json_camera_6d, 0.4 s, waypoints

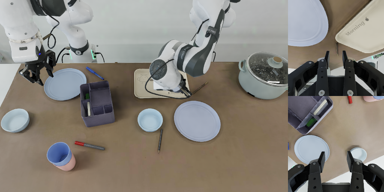R -379 -67 769, -8 59 81, -51 67 -54, 48. L 202 -28 988, 45 19 87, -60 -66 45, 32. Camera 886, 2 -58 -81
{"right": {"position": [-0.379, -0.067, 0.769], "rotation": [0.857, 0.452, -0.246, -0.509, 0.672, -0.538], "gripper": 0.048}, "left": {"position": [0.202, -0.028, 0.988], "rotation": [-0.662, 0.726, 0.187, -0.599, -0.662, 0.451], "gripper": 0.032}}

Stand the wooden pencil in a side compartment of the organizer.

{"right": {"position": [-0.379, -0.067, 0.769], "rotation": [0.857, 0.453, -0.247, -0.510, 0.671, -0.538], "gripper": 0.049}, "left": {"position": [0.241, -0.018, 0.998], "rotation": [-0.573, 0.778, 0.258, -0.654, -0.624, 0.427], "gripper": 0.032}}
